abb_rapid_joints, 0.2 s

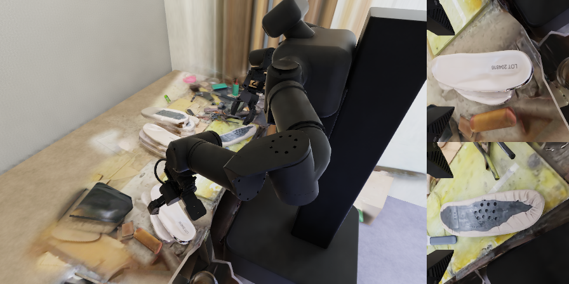R joints -14 -65 34 -141 102 -71 23, 265 -142 96, 24 38 -89, -82 57 2, 108. L joints 88 63 72 -133 -117 -51 11, 261 449 111, 37 -20 -91, 47 89 0, 108. Camera -112 839 806, 36 -69 -63, -89 -46 0
T_ROB_R: MoveAbsJ [-14.5,-64.8,33.9,-141.3,101.7,-71.3,22.9], vmax, fine, tool0;
T_ROB_R: g_MoveTo 107.8;
T_ROB_L: MoveAbsJ [88.3,62.7,71.7,-133.4,-116.9,-50.6,11.0], vmax, fine, tool0;
T_ROB_L: g_MoveTo 107.8;

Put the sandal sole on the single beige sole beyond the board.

T_ROB_R: MoveAbsJ [-18.3,-63.2,37.0,-142.7,106.0,-74.9,18.6], vmax, fine, tool0;
T_ROB_L: MoveAbsJ [88.4,62.6,71.6,-133.7,-117.0,-50.5,10.9], vmax, fine, tool0;
